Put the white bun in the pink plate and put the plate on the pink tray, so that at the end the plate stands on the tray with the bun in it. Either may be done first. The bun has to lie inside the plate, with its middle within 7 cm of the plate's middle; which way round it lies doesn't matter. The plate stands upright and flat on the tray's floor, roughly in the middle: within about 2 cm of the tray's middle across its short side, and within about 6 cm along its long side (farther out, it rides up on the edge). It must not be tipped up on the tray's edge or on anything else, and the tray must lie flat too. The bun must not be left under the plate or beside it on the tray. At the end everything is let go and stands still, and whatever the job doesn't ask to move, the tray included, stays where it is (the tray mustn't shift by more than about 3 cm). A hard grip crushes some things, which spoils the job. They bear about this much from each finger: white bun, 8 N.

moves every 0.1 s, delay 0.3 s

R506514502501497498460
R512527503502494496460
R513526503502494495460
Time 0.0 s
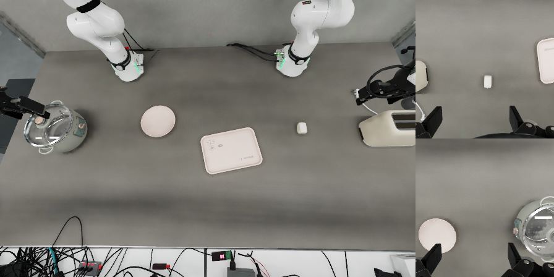C570 R357619315500600505400500501089e359563430 L624625325503600506400503500090e623561441

R518532503502492493460
R521535503501490491473
R524539503502489490483
R526542504502488489500
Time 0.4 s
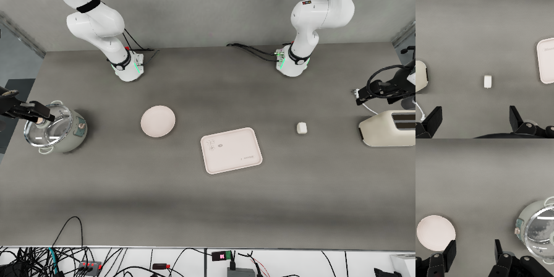C570 R358626317501600508400501497051e359563430 L624625325503600506400503500090e623561441

R526544505503487488500
R526544504502487488500
R526543504503486488500
R526543504503486488500
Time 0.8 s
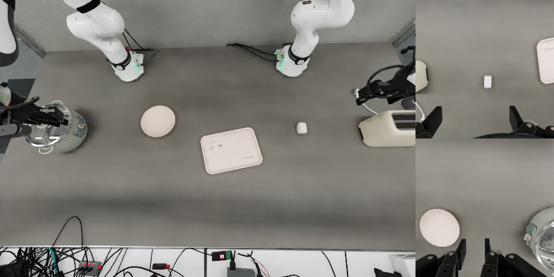C570 R363637318508599512401509487029e359563429 L624625325503600506400503500090e623561441

R526541503503487488500
R526541502502487488500
R526541502502486487500
R525539502502487488500
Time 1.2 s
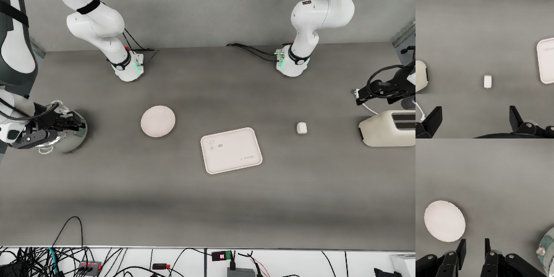C570 R369651320515597518406520474029e360564426 L624625325503600506400503500090e623561441

R525540503503487488500
R525541502503487487500
R524539502503487487500
R524540501503487487500
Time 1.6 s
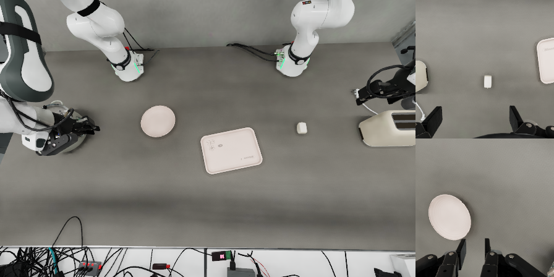C570 R375664322522594525413531462029e360566420 L624625325503600506400503500090e623561441

R524540501503487487500
R524540501503488488500
R524540501502488488500
R524540501502488487500
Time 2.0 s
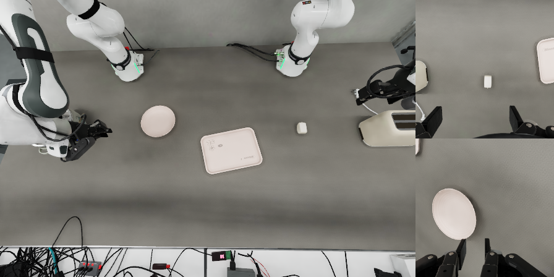C570 R381677325527590533423541452029e361570413 L624625325503600506400503500090e623561441

R525539501503488487500
R525539502503489487500
R524538502503490488500
R523535502502491489500
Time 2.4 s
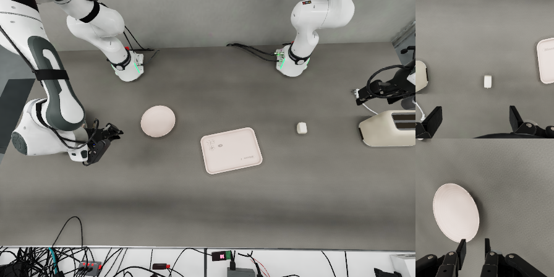C570 R387690328530586541434550444029e362575405 L624625325503600506400503500090e623561441

R519527500501493490500
R517520499500496492500
R515515499500497493500
R514511499500498493500
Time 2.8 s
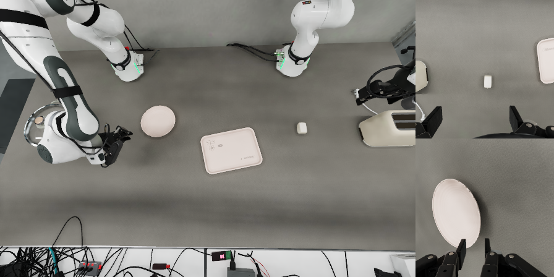C570 R393702331532581549446558439029e363580398 L624625325503600506400503500090e623561441

R513509499499499494500
R512508498499500494500
R511507498499500495500
R510507499500500495500
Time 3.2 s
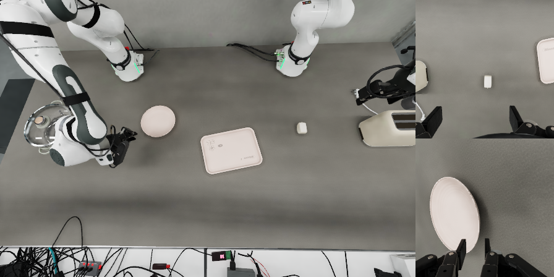C570 R395708333533579552451561438029e364583395 L624625325503600506400503500090e623561441

R510507500500500495500
R510507500499500495500
R510505498499500495500
R509502498499501495500
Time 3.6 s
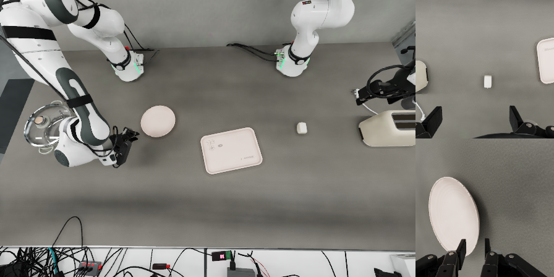C570 R397711334533578553453562437029e364584394 L624625325503600506400503500090e623561441

R508500497499501496500
R507499496499502496500
R507499496499502496500
R506499496499502496500
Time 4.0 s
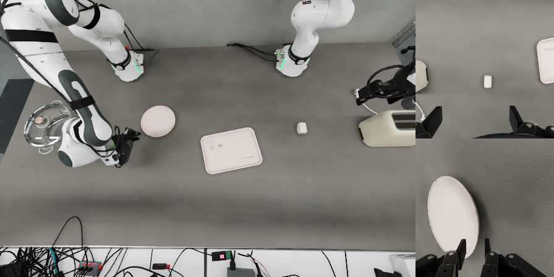C570 R397713335533578553455563437029e364585393 L624625325503600506400503500090e623561441

R505499497499501497500
R503500498
hold
hold
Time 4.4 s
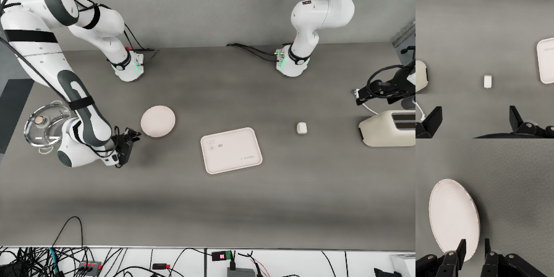C570 R398712334535578553455563437029e364585393 L624625325503600506400503500090e623561441

hold
hold
hold
hold
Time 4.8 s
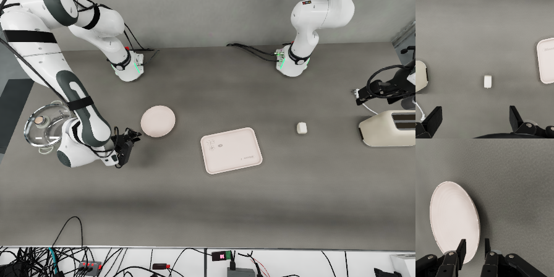C570 R399712334536577552456564437029e364585393 L624625325503600506400503500090e623561441

R503508506
R507516512
R510522517
R510524519
R509521517
R506515514
R505511511
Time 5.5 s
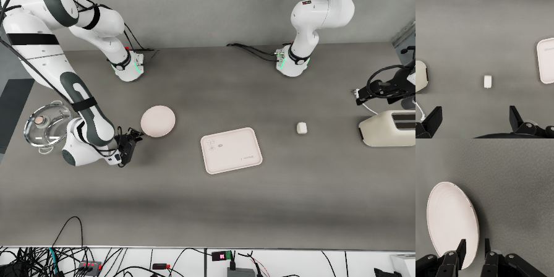C570 R401716336537577552456564437029e364586392 L624625325503600506400503500090e623561441

R504508509
R504507508
R504507508
R505507508
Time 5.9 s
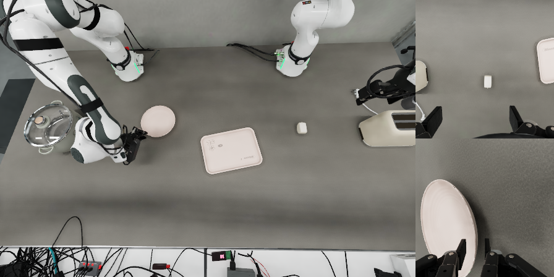C570 R403722340537577552456564437029e365587391 L624625325503600506400503500090e623561441

R505508509
R504506507
R502504506
R501502504
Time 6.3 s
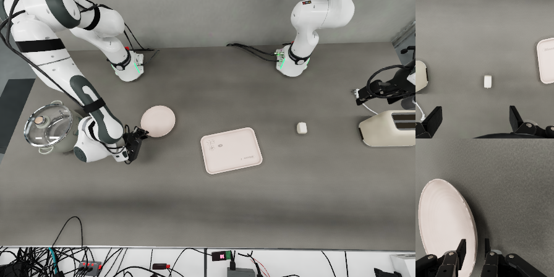C570 R404724341537577552456564437029e365587391 L624625325503600506400503500090e623561441

R501501503
R501501503
R501501503
R500500503
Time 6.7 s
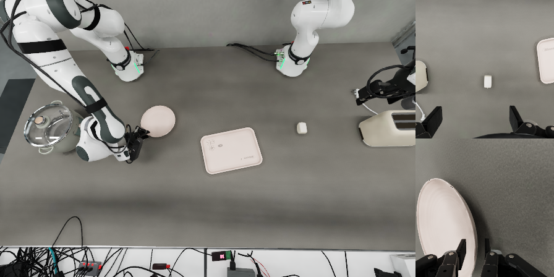C570 R405725342537577552456564437029e365588391 L624625325503600506400503500090e623561441

R500500502
R499499502
R498499501
R497498500
R498498500
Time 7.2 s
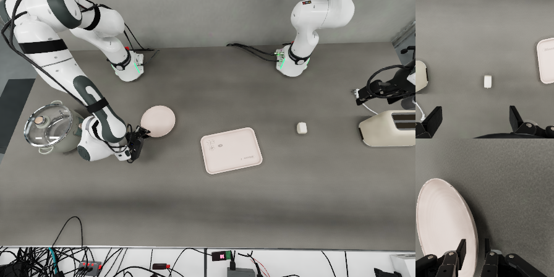C570 R405725343536577552456564437029e366588391 L624625325503600506400503500090e623561441

R499498500
R500497500
R500497501
R500497501
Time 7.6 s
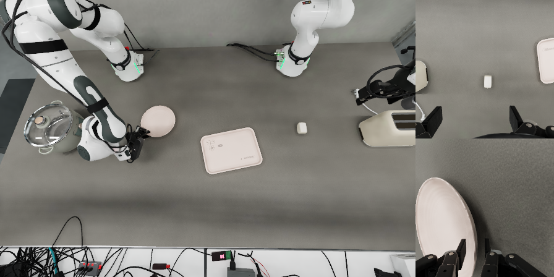C570 R405726343536577552456564437029e366587391 L624625325503600506400503500090e623561441

R500498501
R499498501
hold
hold
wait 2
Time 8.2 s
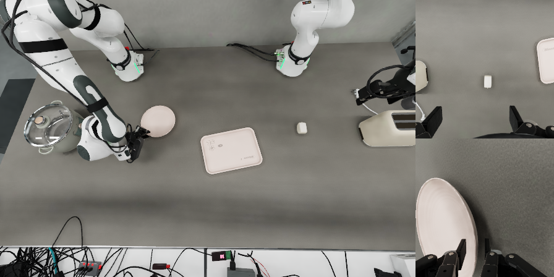C570 R405725343536577552456563436029e366587391 L624625325503600506400503500090e623561441

hold
hold
R500500500500500500471
R500500500500500500471
R500500500500500500473
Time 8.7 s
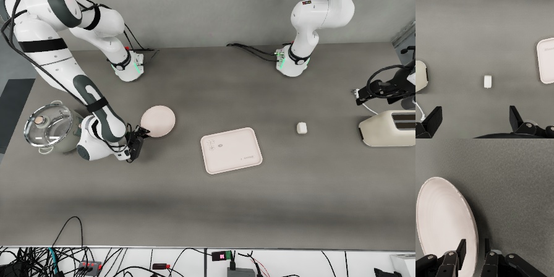C570 R405725343536577552456563437029e366587391 L624625325503600506400503500090e623561441

R500500500500500500488
R500500500500500500495
hold
hold
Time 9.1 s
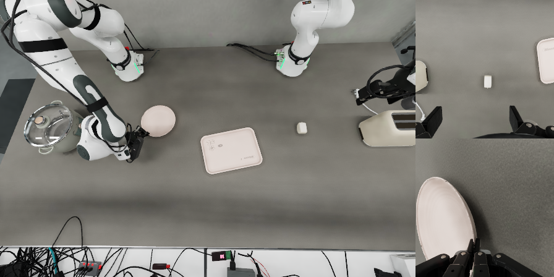C570 R405725343536577552456563437004e366587391 L624625325503600506400503500090e623561441

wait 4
R501493499
R502487499
R505472498500502500496
R507459499501503500496
R521448497501507500496
R534443494502512501496
R544456493502513501496
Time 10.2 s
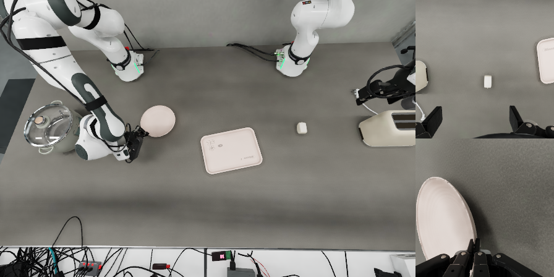C570 R405722342537578551456563436004e366585393 L624625325503600506400503500090e623561441

R549472493502512501496
R550487493503512502496
R535498494503509502496
R535503489502510502496
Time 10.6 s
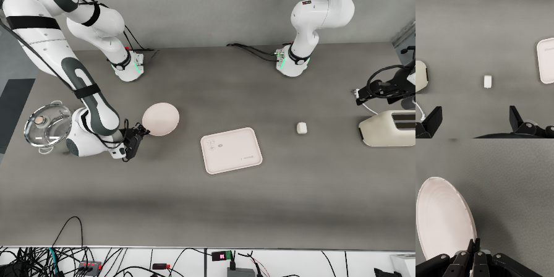C570 R414707339542578547451563440004e367580399 L624625325503600506400503500090e623561441

R538503485502511501496
R545504481502513501496
R537505484502510501496
R540506482502510501496
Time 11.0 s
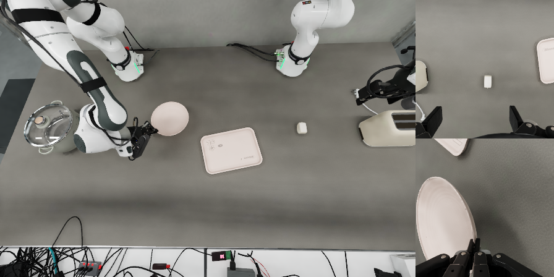C570 R426704338545578544446563444004e370579401 L624625325503600506400503500090e623561441

R544507480502511500496
R550507477502513500496
R540507481502510500496
R542507481503510500496
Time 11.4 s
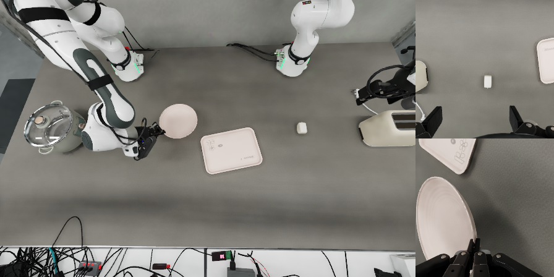C570 R436703335549578539441563449004e372579401 L624625325503600506400503500090e623561441

R545507479503511500496
R551506477502513500496
R542506480502511500496
R544507481502511500496
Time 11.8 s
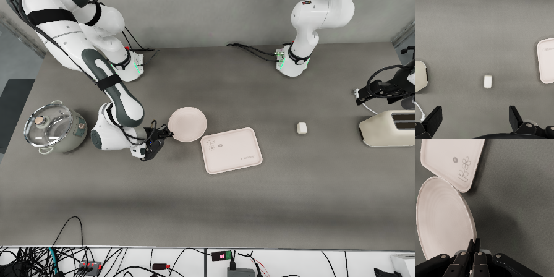C570 R447703332552578534436563455004e375581400 L624625325503600506400503500090e623561441

R546506480503511499496
R551506477503513499496
R542506480502510499496
R544507480502510499496
